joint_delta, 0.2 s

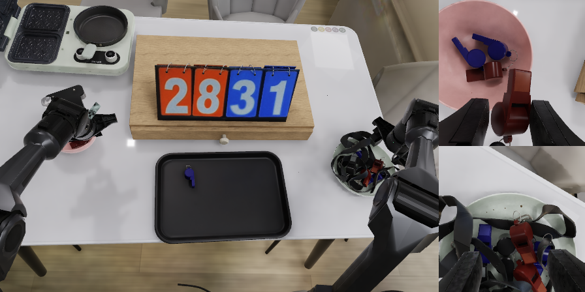R joints -32 116 -97 -7 62 32, 380 -555 100, 11 -22 -97, -87 -49 1, 52. L joints -14 107 -79 12 43 -40, 435 219 117, 41 9 -91, 30 -95 4, 29. Camera -9 -8 869, 47 -11 -88, -6 -99 10

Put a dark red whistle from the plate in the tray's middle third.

R502568447473535568501 L500500500500500500471
